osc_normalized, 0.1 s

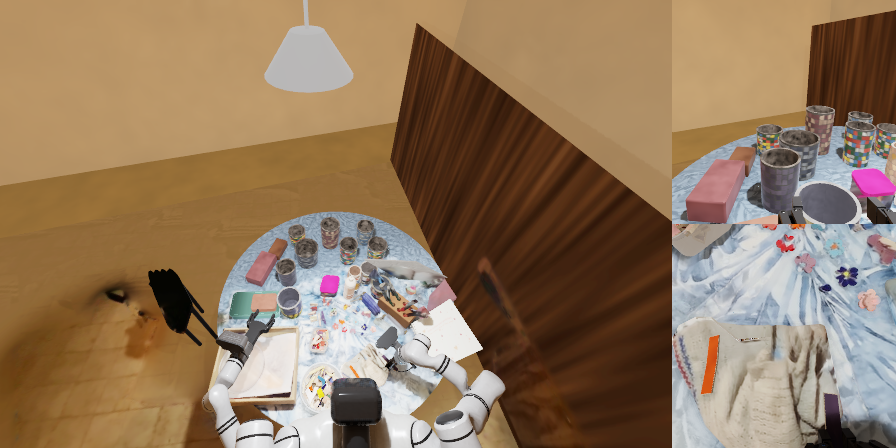R 285 -197 63, 13 11 -99, 64 -77 0, 14. L 426 313 245, 92 -29 -28, -30 -95 2, 62. Camera -46 60 1306, 67 -3 -74, -3 -100 1

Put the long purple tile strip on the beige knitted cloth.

[-0.042, 0.118, 0.026, -0.002, -0.003, -0.036, 1.00, 0.000, 0.000, 0.000, 0.000, 0.000, 0.000, -1.00]
